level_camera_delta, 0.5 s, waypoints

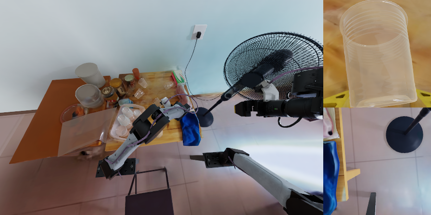R 406 359 190, -2 89 45, 100 -1 7, 94. L 18 623 331, -60 49 63, 74 3 68, 45. Camera 638, 3 89 46, 100 -3 0

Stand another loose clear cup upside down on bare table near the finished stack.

R500500500501500500501 L503474488494503502496
